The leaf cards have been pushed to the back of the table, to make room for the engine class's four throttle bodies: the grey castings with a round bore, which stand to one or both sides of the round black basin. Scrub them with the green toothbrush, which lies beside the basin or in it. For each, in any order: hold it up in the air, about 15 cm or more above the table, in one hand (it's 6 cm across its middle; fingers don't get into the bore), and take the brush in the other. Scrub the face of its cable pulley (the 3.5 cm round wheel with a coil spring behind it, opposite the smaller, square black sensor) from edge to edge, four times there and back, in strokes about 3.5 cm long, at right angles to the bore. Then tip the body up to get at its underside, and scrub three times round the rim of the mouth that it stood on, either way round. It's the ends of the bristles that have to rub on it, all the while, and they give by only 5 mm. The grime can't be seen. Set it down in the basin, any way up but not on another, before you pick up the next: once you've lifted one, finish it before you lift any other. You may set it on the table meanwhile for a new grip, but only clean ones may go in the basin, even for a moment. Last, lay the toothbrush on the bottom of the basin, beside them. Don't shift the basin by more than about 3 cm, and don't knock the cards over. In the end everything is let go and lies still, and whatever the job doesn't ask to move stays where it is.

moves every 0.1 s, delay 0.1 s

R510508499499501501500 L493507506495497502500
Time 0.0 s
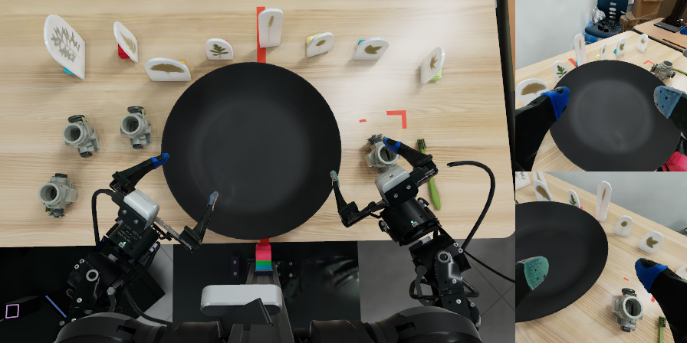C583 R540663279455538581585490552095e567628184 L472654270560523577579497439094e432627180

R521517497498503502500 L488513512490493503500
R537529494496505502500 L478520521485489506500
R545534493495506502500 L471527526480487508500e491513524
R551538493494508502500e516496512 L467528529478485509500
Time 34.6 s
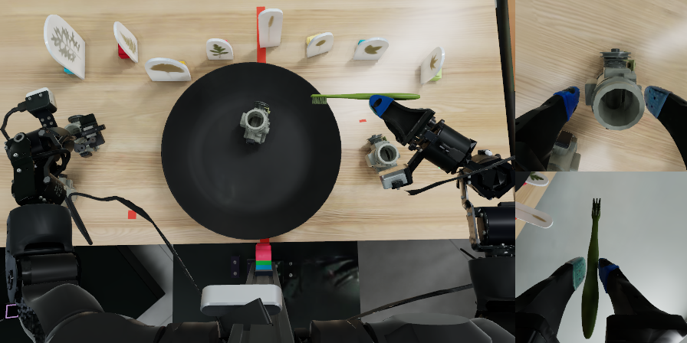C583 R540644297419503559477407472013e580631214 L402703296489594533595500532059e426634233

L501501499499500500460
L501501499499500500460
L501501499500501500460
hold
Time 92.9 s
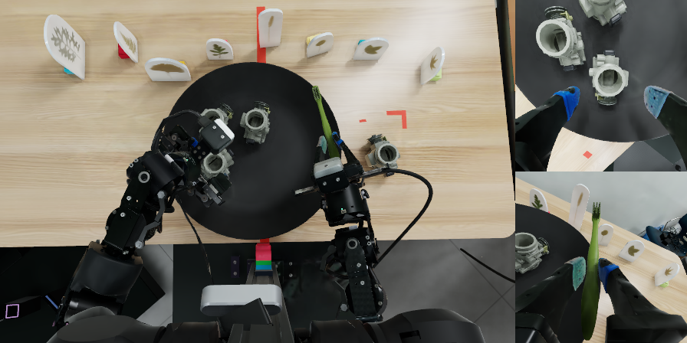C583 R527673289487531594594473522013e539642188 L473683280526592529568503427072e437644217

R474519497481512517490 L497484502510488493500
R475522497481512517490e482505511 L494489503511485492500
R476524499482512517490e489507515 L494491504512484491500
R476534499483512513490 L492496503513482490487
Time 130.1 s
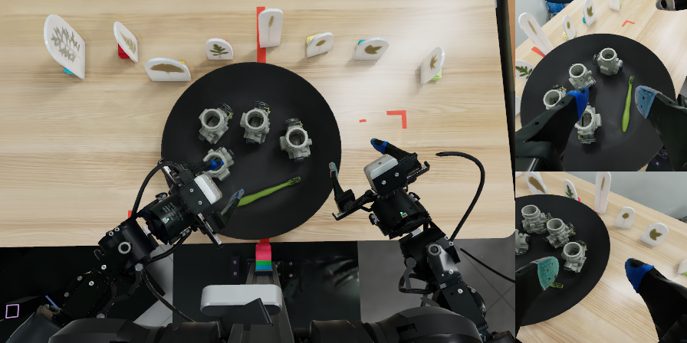C583 R537665281460546579587492548072e576625190 L484661270569542560563507423060e421627196

L463480500506481483518
L471487499504485488525
L480493498502490492518
L490497499501495496509
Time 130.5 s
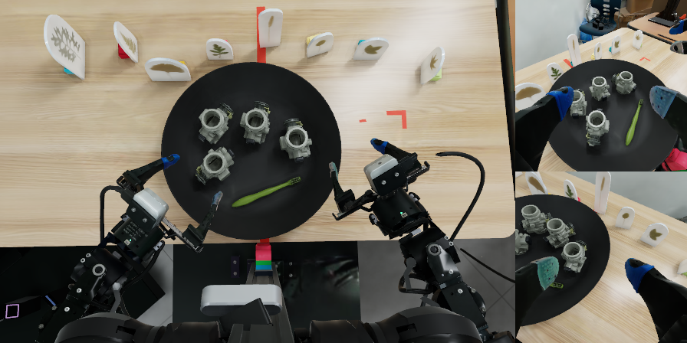C583 R537665281460546579587492548072e576625190 L473654270562522576578498437093e420619188

L495501499
L498501500
L499502499
hold
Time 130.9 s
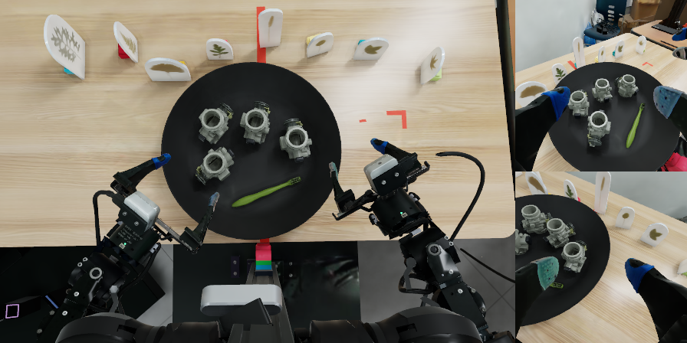C583 R537665281460546579587492548072e576625190 L472654270561522576579497438093e420619186

hold
hold
hold
hold
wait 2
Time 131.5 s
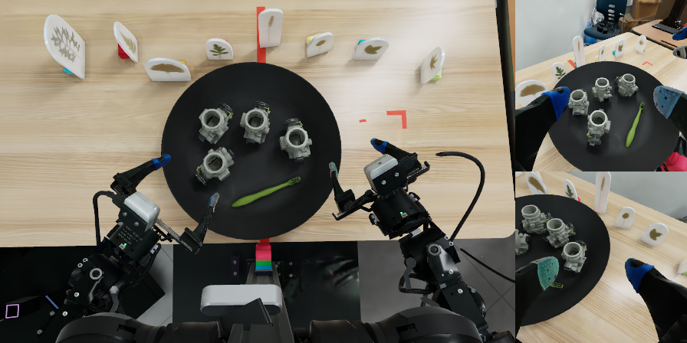C583 R537665281460546579587492548072e576625190 L472654270561522577579497438093e420618186

hold
hold
hold
hold
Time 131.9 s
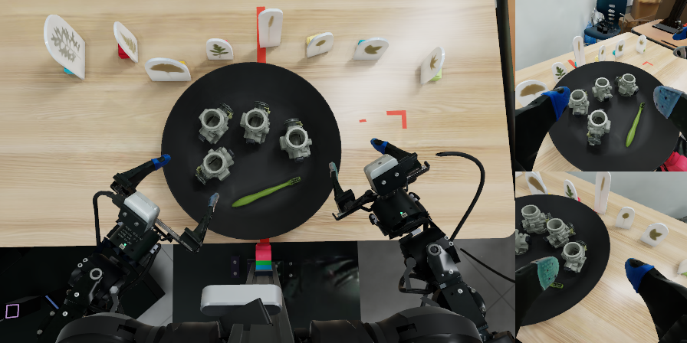C583 R537665281460546579587492548072e576625190 L472654270560522577579497439093e420618186

hold
hold
hold
hold
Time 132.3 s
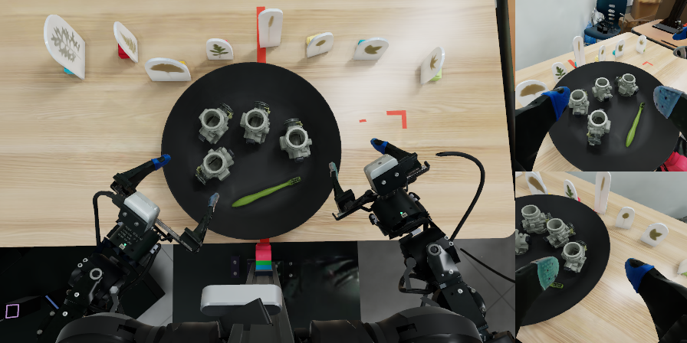C583 R537665281460546579587492548072e576625190 L472654270560522577579497439093e420618186

done
